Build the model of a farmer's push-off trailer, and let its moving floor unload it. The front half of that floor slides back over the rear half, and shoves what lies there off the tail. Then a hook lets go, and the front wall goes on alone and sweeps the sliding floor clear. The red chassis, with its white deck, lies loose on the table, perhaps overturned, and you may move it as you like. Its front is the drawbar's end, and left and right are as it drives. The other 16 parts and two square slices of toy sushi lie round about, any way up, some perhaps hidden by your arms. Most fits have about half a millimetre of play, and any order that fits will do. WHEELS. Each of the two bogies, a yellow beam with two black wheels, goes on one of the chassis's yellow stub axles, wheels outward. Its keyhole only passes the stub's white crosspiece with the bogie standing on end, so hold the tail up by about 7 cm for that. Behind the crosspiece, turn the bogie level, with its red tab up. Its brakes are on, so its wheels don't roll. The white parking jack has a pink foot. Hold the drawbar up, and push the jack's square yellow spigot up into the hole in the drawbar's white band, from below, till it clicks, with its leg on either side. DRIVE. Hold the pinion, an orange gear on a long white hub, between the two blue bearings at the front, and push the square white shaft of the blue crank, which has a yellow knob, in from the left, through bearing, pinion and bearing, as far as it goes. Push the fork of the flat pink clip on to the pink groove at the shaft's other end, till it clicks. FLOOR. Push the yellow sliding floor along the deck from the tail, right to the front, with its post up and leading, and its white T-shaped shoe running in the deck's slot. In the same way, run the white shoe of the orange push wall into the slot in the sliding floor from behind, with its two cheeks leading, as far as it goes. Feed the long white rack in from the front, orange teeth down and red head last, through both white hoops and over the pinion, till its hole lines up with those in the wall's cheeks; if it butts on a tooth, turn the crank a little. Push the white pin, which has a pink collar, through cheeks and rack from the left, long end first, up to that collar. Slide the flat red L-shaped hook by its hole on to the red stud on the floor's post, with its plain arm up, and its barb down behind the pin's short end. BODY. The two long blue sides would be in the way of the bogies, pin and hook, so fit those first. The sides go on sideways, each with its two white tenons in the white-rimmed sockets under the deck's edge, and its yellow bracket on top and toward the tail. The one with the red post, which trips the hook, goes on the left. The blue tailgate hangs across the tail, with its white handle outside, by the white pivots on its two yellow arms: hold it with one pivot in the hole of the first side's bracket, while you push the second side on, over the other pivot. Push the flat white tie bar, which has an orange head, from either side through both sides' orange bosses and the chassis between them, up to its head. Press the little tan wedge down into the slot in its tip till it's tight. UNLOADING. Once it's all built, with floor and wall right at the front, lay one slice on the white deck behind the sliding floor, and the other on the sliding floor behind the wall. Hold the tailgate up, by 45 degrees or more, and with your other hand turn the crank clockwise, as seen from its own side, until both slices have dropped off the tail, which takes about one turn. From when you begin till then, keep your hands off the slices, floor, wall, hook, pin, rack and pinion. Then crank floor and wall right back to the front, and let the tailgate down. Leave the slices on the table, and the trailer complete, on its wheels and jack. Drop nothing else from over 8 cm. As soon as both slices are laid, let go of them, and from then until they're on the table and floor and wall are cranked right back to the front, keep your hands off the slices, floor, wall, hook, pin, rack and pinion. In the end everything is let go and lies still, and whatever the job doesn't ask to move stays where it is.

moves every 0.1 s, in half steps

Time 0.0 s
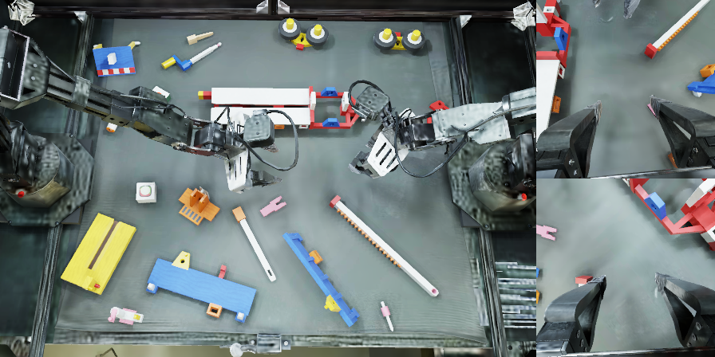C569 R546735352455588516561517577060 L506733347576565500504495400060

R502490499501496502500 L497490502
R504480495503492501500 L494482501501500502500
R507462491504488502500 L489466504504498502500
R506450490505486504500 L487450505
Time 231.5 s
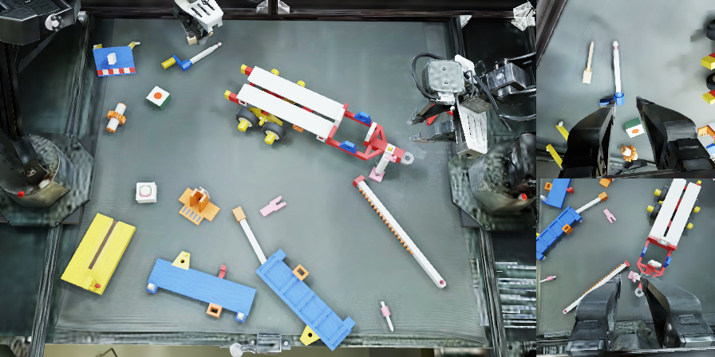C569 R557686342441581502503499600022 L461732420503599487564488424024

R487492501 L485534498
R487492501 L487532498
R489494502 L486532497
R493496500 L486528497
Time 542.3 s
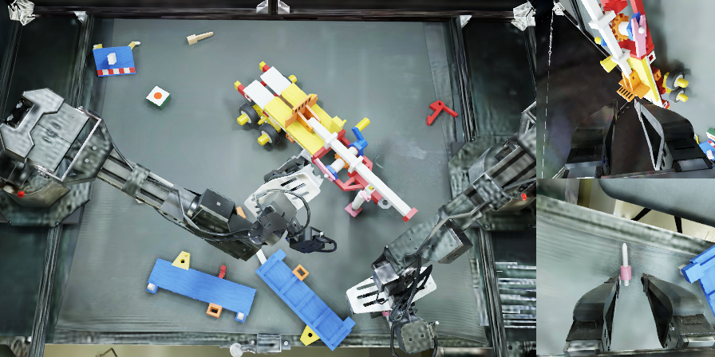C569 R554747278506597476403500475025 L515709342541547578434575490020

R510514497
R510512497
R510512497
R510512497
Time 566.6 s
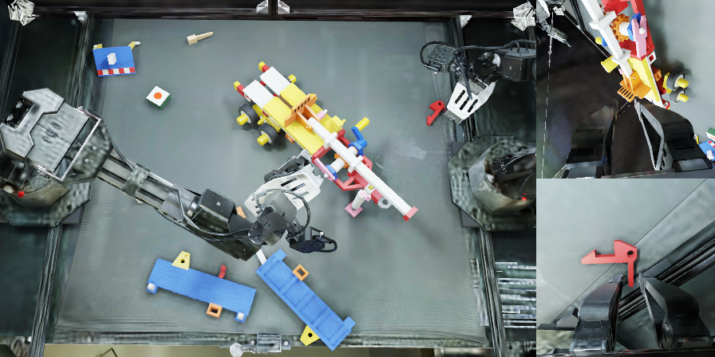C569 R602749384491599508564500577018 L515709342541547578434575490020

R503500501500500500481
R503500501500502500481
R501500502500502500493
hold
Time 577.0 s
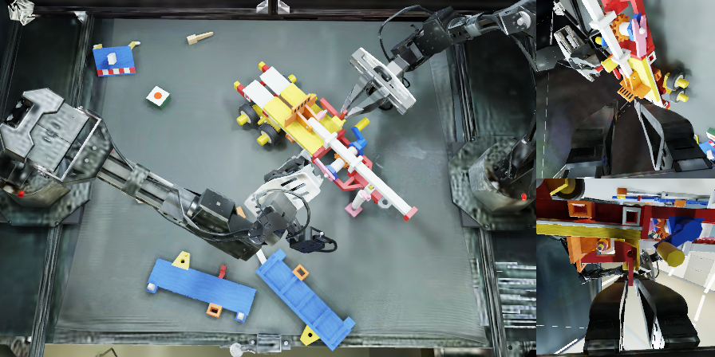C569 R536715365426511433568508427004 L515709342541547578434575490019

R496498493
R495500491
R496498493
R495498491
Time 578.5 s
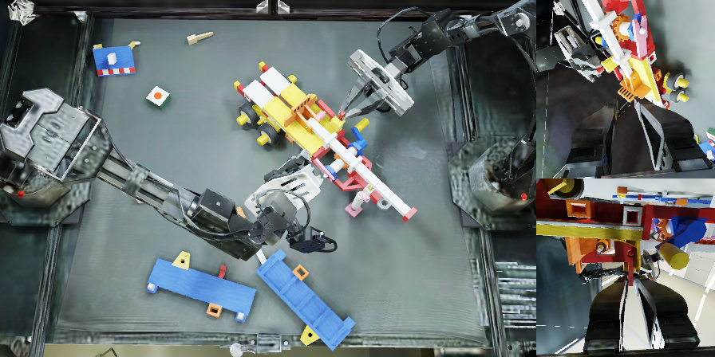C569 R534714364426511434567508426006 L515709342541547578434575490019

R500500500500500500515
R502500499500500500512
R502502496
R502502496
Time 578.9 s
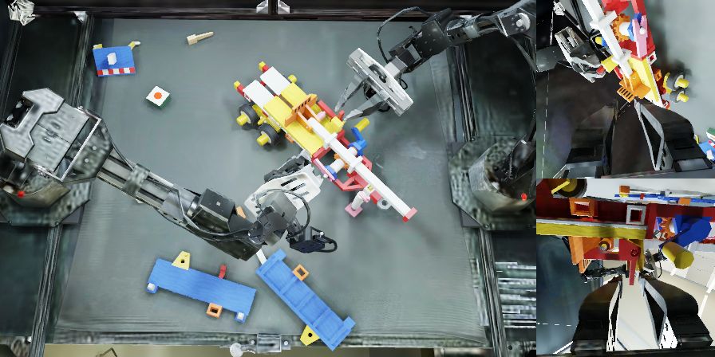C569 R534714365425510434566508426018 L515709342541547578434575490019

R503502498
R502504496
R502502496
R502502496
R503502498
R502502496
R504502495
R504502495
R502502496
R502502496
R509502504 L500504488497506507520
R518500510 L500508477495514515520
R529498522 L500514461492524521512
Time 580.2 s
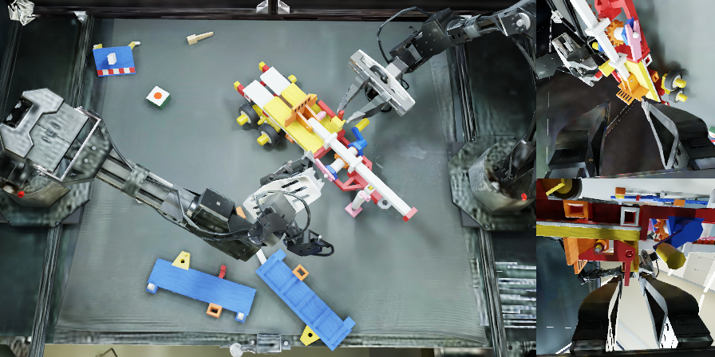C569 R536715364427512432569508428018 L516710340542550576429570492038

R534494538 L499512452491530524500
R524492548511502510500 L497514448490532527500
R512492551523500519500 L497514448489532528500
R498496548533496524500 L497516448489532528500
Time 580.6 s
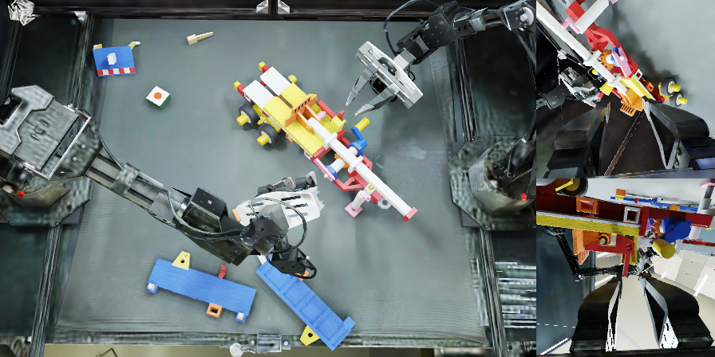C569 R539714368428513431570518431018 L516713332546562564418557504039

R494498548536494525500 L495516449489532528500
R490498546536494525500 L497516448489532528500
R487498545537496527500 L497514448489532528500
R485500546537496527500 L500510446486532527500
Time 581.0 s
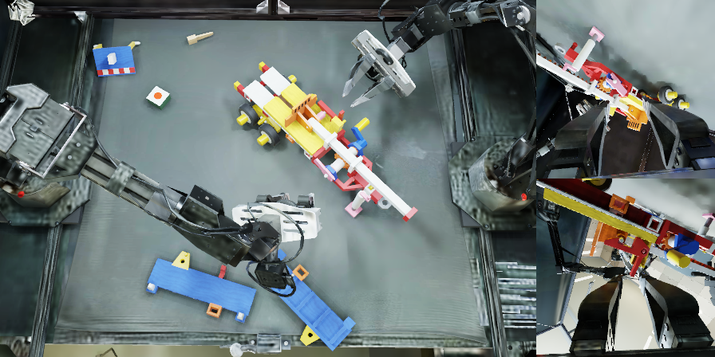C569 R538715373430518431569542441018 L515718324544574551410540519039

R486500543537496527500 L501506443486532527500
R483498542537496527500 L501506443485530525500
R483498542537496527500 L502508445488530526500
R483498542537494527500 L502514445489530528500
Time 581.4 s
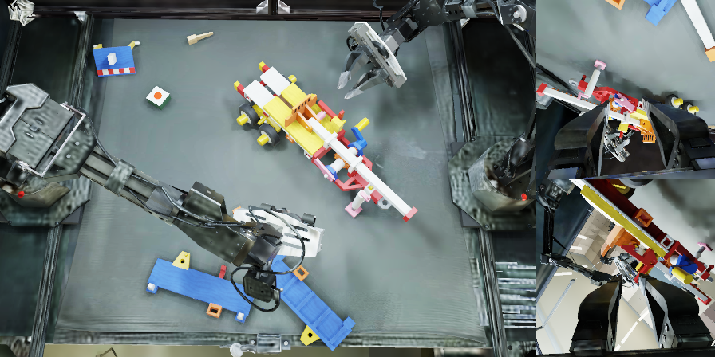C569 R536715378430523432564563456018 L515718315539584537410527535039

R484498540538494529500 L500520446487530529500
R484498540538494529500 L499526447488530530500
R481498539537494527500 L500526446488532530500
R481498539539494526500 L501526448488530530500
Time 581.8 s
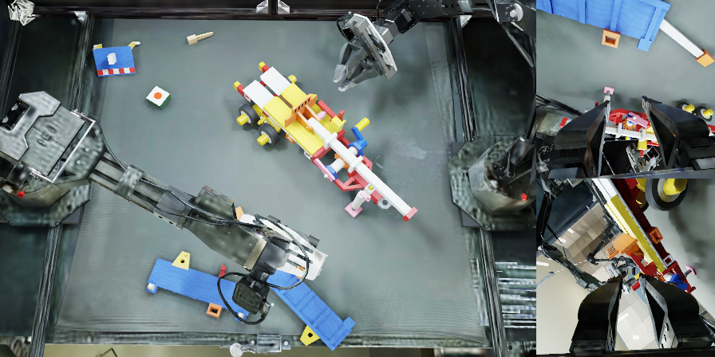C569 R534716382430527434555580475018 L514721305530592525415513552039

R481498539537494527500 L500526449488530530500
R481498539538492529500 L502528452491530531500
R481496539538492529500 L500528453489530532500
R481496539540494528500 L500536461490524527500
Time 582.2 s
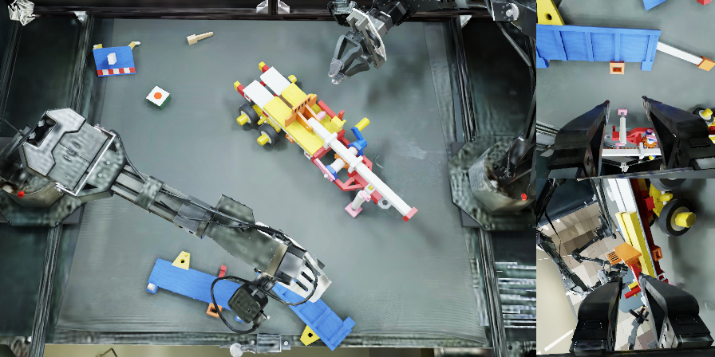C569 R531717386430531436543590497018 L514724297517597515426502567039

R483496538536496525500 L501542471492518521500
R487494533526498520500 L504534484494512513500
R490494529522498517500 L503532493495506508500
R489494528522496517500 L505530497
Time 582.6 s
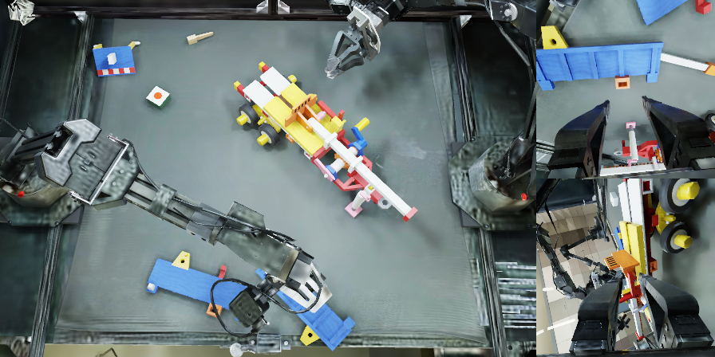C569 R529718389429534438533593513018 L514729293511599512430499572039

R490492529522498517500 L505530501
R489492525518498515500 L500532504
R492492521513500511500 L498530504
R491492524514500512500 L499524505
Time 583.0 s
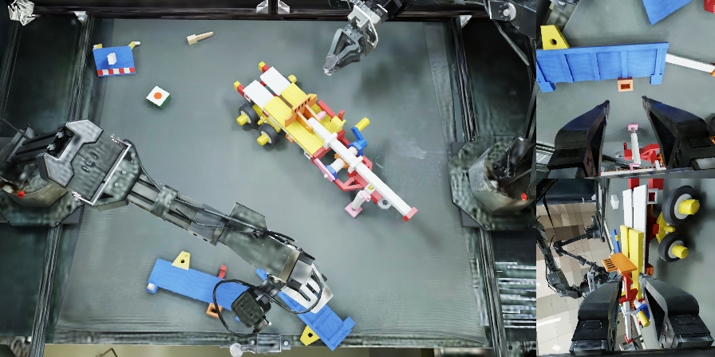C569 R529718391428535439528594521018 L515731293512599511430500572039

R490492527518498515500 L497520507
R489494528522498517500 L497518502
R489492528522498517500 L496516505
R489492525514500512500 L498512504
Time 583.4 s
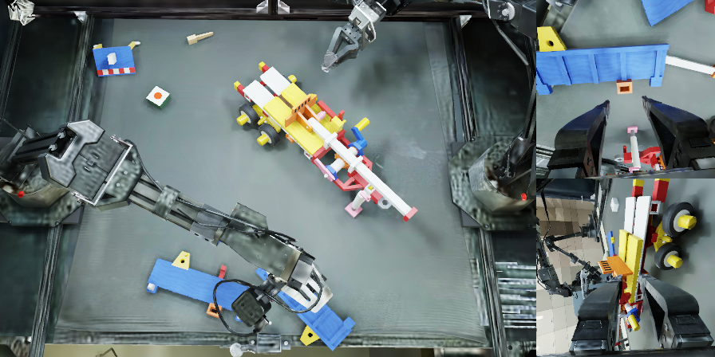C569 R528719393428536441521593532018 L514732294511599511430500572039

R492490519507502508500 L499508503
R494490517504502507500 L498504501
R494490517504502507500
R494490517503502505500
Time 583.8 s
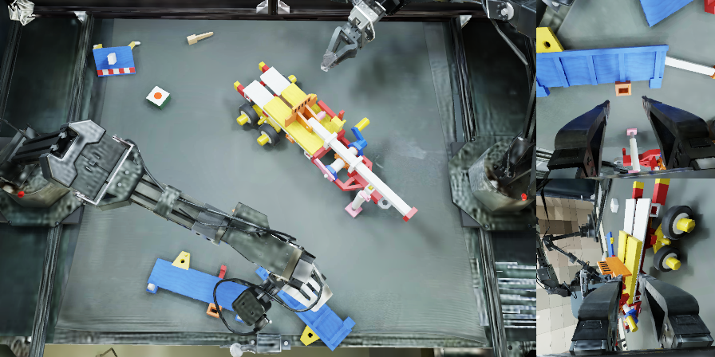C569 R527719394428536441520592533018 L514733294510599511430499572039

R495488515503502505500
R497490511
R499494510
R501498506
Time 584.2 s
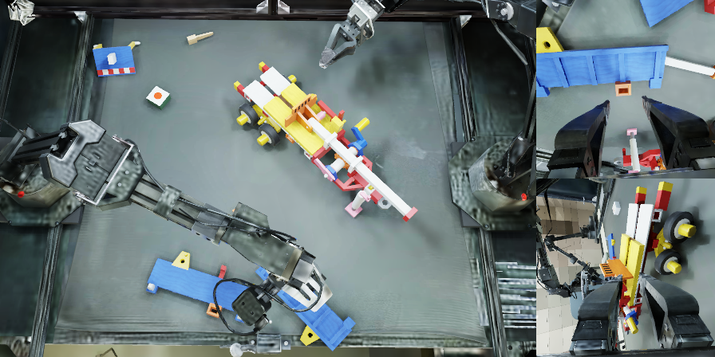C569 R526718394427536442518592534018 L514733294510599511430499572039

R500498504
hold
R502500503
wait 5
L503504501498498501500
L507508500
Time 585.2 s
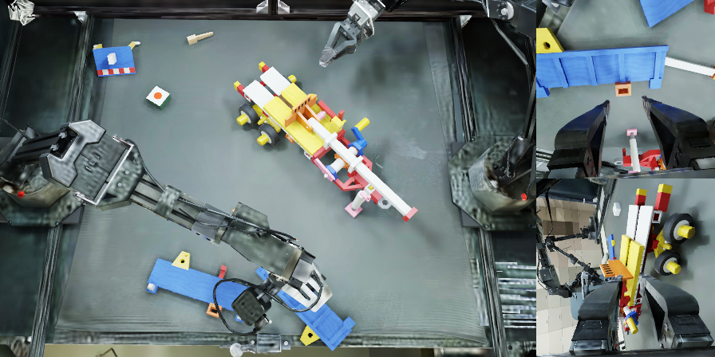C569 R526717395426535442518592534018 L514734294509599511430499572039

L508512502497498502500
L510514501494498501500
L512510504493496500500
L514510503493496500500
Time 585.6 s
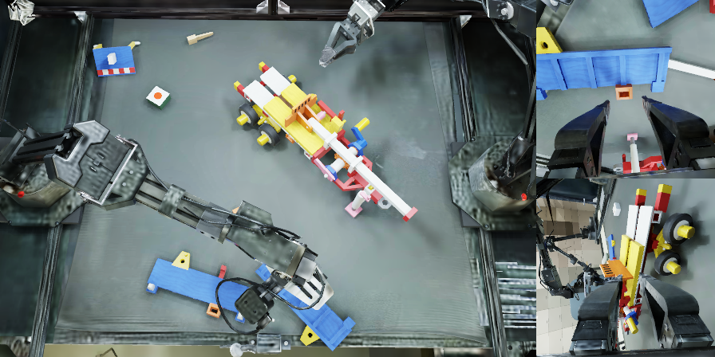C569 R526717395426535442518592534018 L515736294508599508429500571039

L508514502
L507516500
L506514499
L503518501
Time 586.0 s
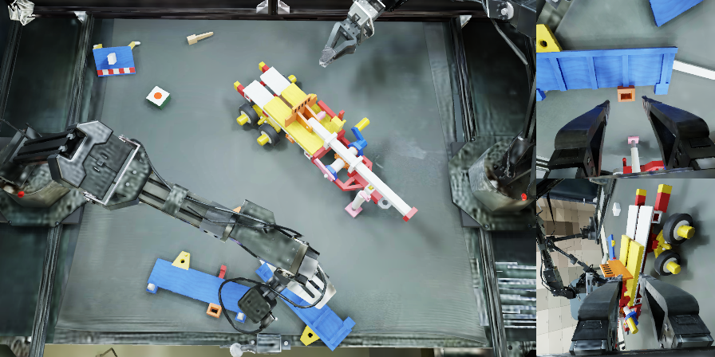C569 R526717395426535442518592534018 L516738294508599507429501571039

L504518502
L504518502
L503520505
L501520506
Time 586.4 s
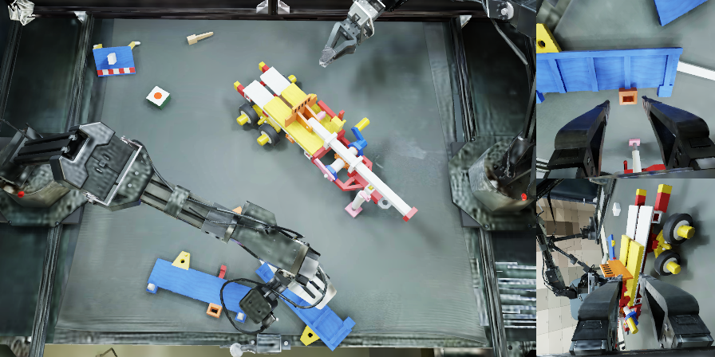C569 R526717395426535442518592534018 L516739294509599507429502571039

L500522504
L499514503
L501510502
L499508503
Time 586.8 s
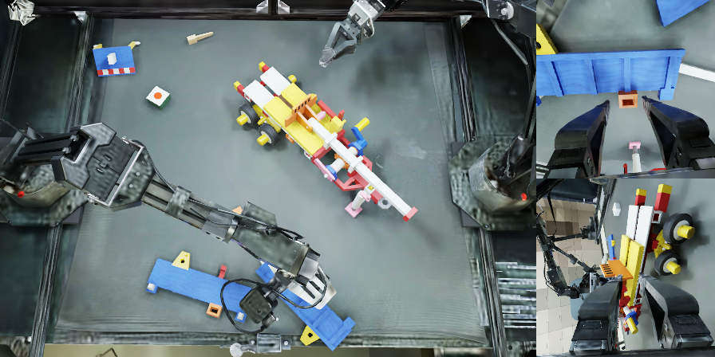C569 R526717395426535442518592534018 L516741294509599507429502571039

L500506504
L501504502
L502504503
L499506503
hold
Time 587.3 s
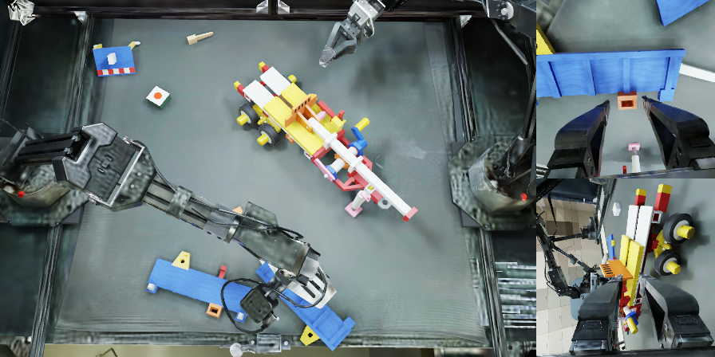C569 R526717395426535442518592534019 L516742295508599507429501570039

hold
hold
L502500499500500500460
L500500500500500500460
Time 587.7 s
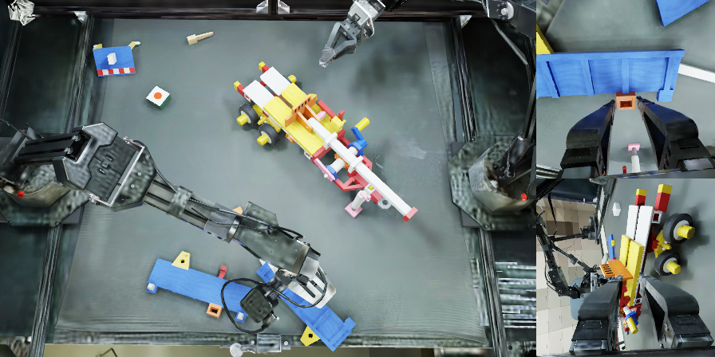C569 R526717395426535442518592534019 L516742295508599507429501570024

L500500500500500500475
L501498502500500500477
L502500499500500500477
L499498498500500500477
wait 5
L502488499
L500478500
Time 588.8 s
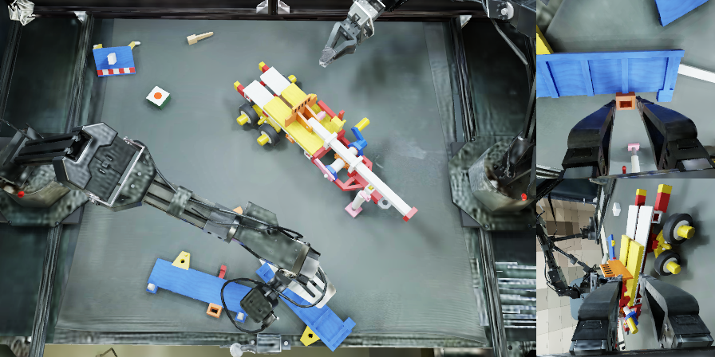C569 R526717395426535442518592534019 L516742295507599507429500570024

L501462497
L503448498
L502440503492494491490
L501436509485486483490
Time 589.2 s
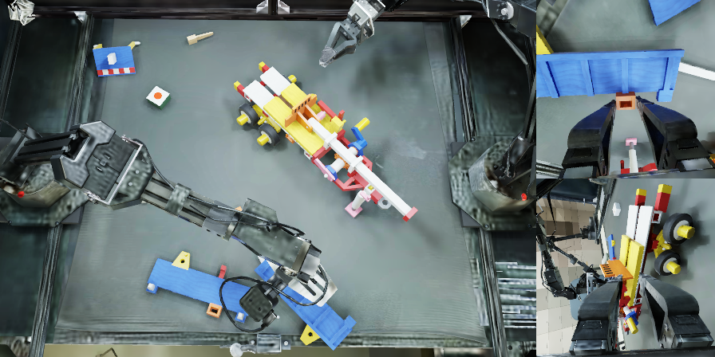C569 R526717395426535442518592534019 L516737295508600506427502569024

L498440520479476477490
L495450526476472475490
L493464527473470474490
L493466527473470474490
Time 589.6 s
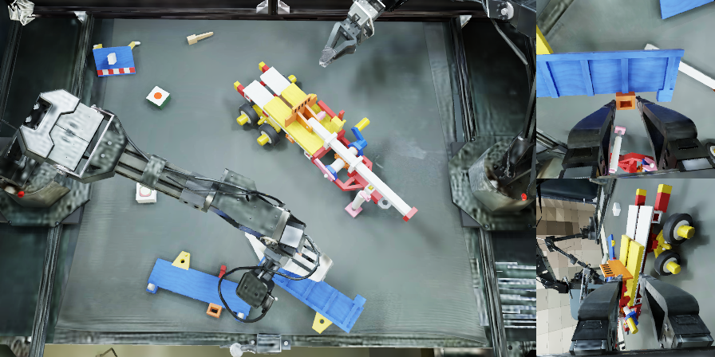C569 R526717395426535442518592534019 L515732300521598495418520554024

L492470526475470473490
L492474526473468474490
L490476527473470474490
L490478527473470474490
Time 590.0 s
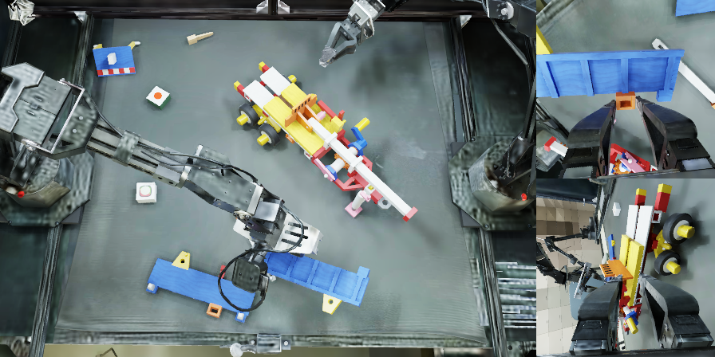C569 R526717395426535442518592534019 L514729305537592486414539533024

L490478527474468471490
L490478527474468471490
L490482527473468474490
L491482528473468474490
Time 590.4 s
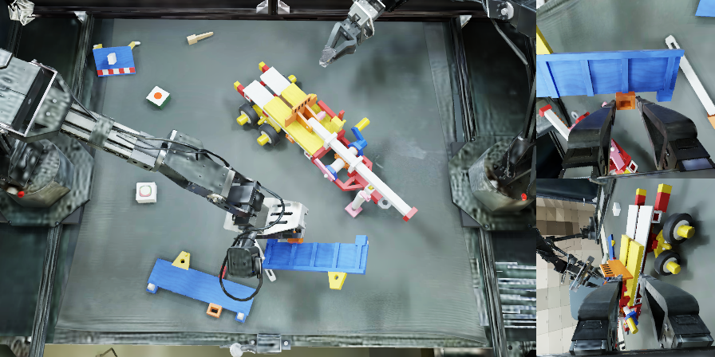C569 R526717395426535442518592534019 L513727309554583482417556509024

L491482528473470474490
L491482528473470474490
L491486531473468474490
L491486531475468473490
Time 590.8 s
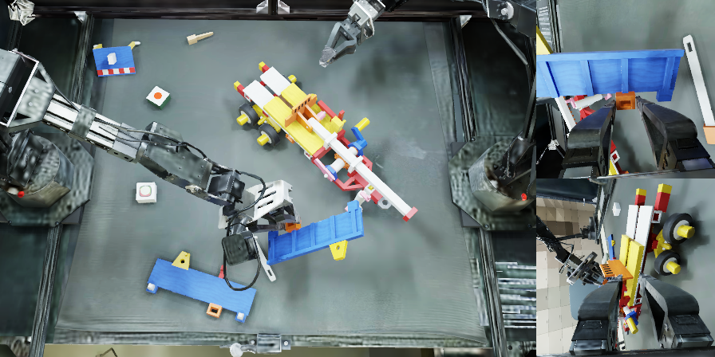C569 R526717395426535442518592534019 L512725315568571483427566483024

L491488528473474474490
L492492519484488484490
L495494508492496491490
L497496502
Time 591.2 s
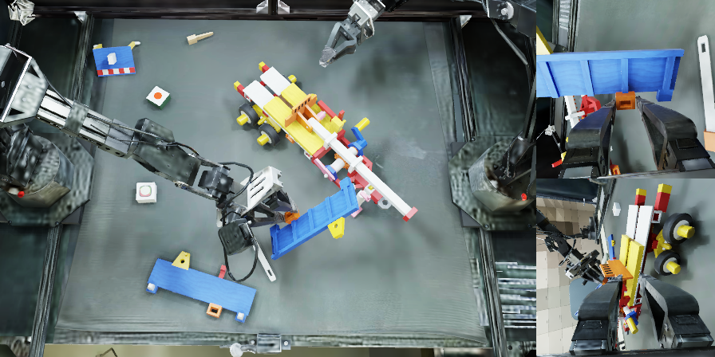C569 R526717395426535442518592534019 L511725318575563483435570472024

L497494499
L496496498
L496496498
L496496498
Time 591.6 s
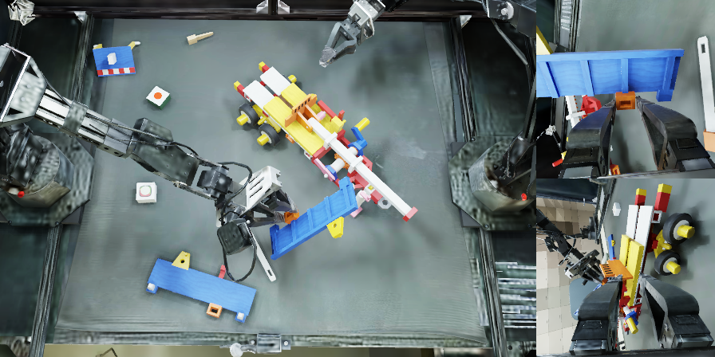C569 R527717395426535442518592534019 L511724318576563482435570471024

hold
hold
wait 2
L496502509493490492490
L494504517485480486490
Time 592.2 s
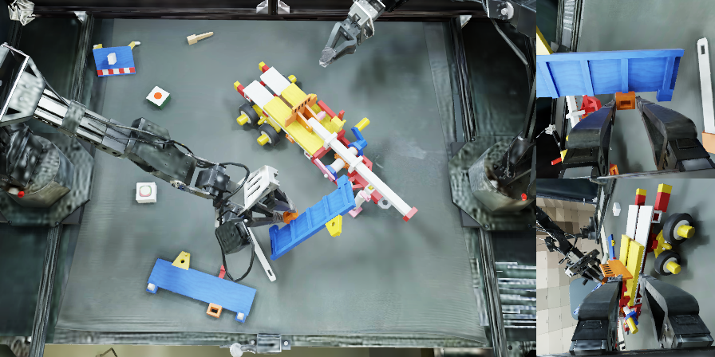C569 R527717395426535442518592534019 L510724319578560482438572468024

L494502529477470481490
L493502532473466479490
L492506530475468478490
L493506527477470477490
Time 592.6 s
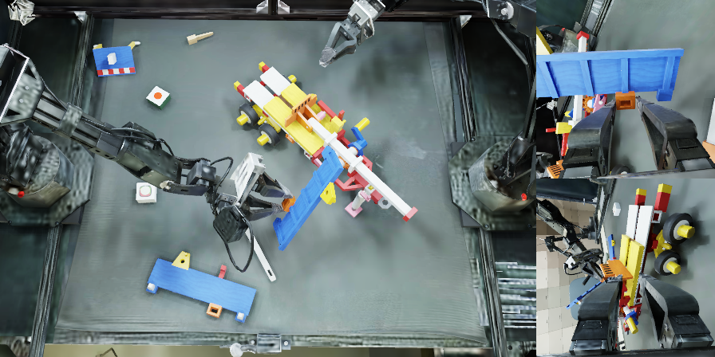C569 R527717395426535442518592534019 L510723325588546491457572446024

L491512524478472478490
L489520525480472482490
L489522525480472482490
L489522525480472482490
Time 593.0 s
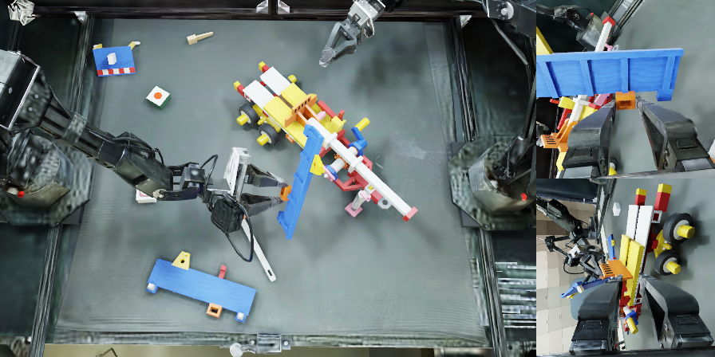C569 R527717395426535442518592534019 L509723329594534501476569431024

L488524526477472481490
L488522526479472480490
L486522527480472482490
L487522524480472482490
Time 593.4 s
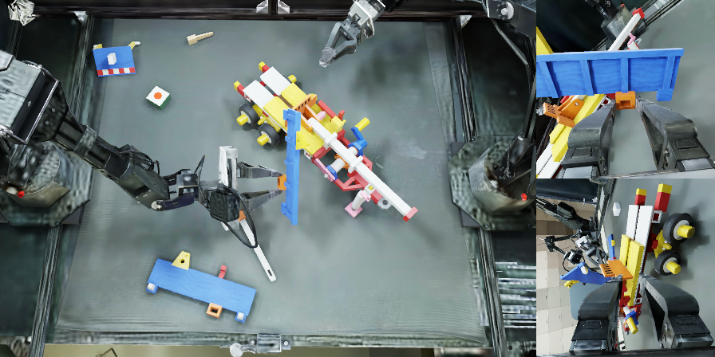C569 R527717395426535442518592534019 L507724335596520517503557418024

L486524527481472483490
L488522526480472482490
L488522526480472482490
L489518525480472482490
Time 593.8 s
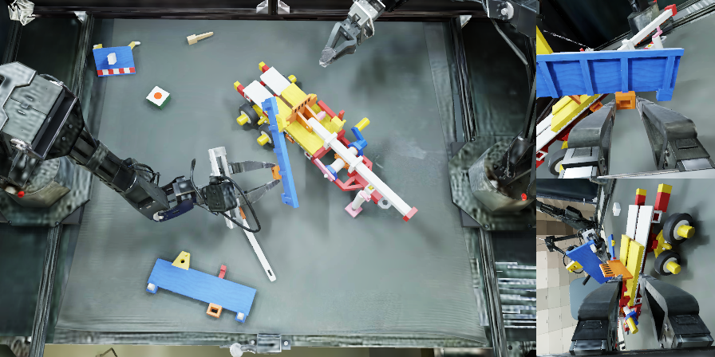C569 R527717395426535442518592534019 L504726341594512533525543413024

L493514523480472479490
L495514524480472479490
L494514525480472479490
L494516525480472482490
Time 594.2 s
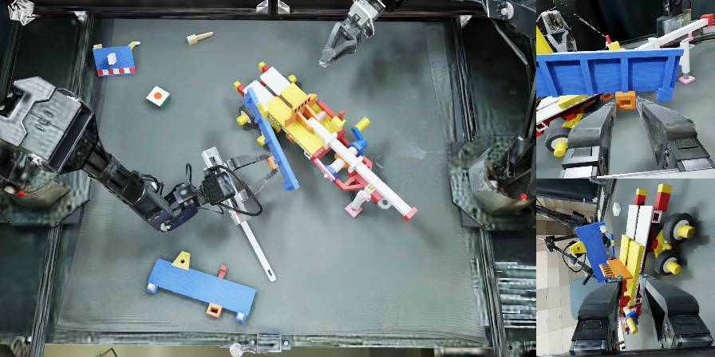C569 R527717395426535442518592534019 L502727346587504549546526415024

L493516523480472482490
L493514523479472480490
L493516523479472480490
L494516522483474482490
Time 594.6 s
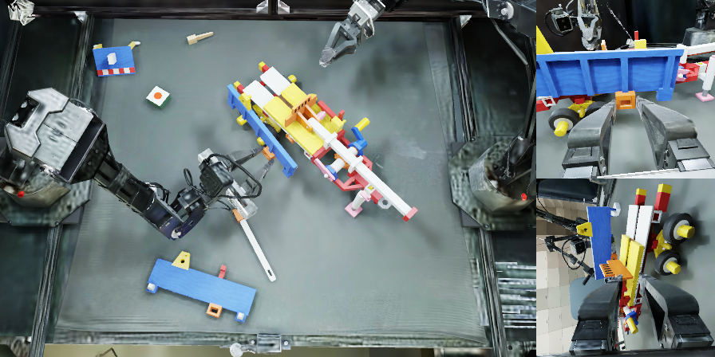C569 R527717395426535442518592534019 L500728351577501564564506423024

L498514513488482488490
L504516507495492496490
L509520504
L510522506
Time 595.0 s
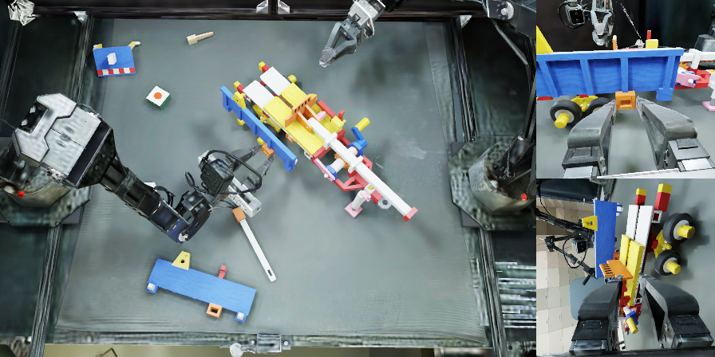C569 R527717395426535442518592534019 L500729353573501568568499427024

L511520507
L512522509
L511520507
L508514505
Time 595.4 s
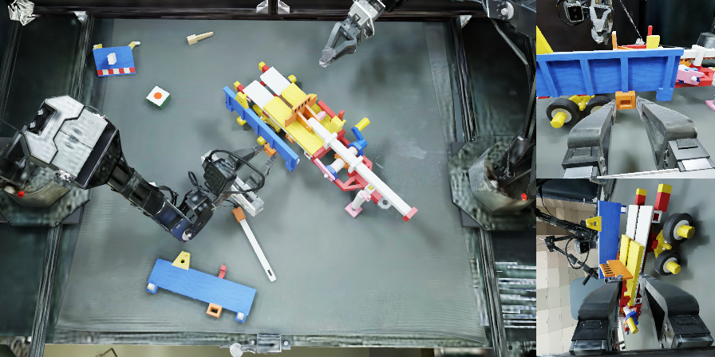C569 R527717395426535442518592534019 L501731354573501568568499427024

L507510500
L505510501
L505510501
L504510500
L504508502
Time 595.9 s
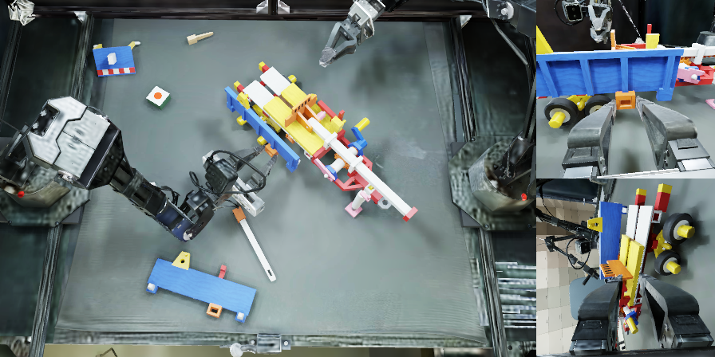C569 R527717395426535442518592534019 L502732354573501568568500427024

L503504501
hold
hold
hold
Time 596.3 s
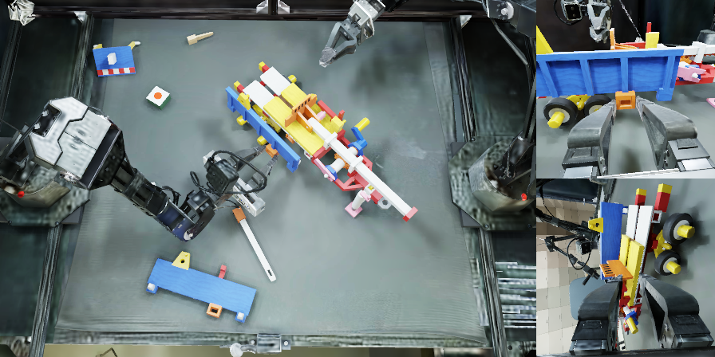C569 R527717395426535442518592534019 L502732354573501568568501427024

hold
L502502499503498493490
L504508500504496488490
L508506502503496489490
L510500506502498492490
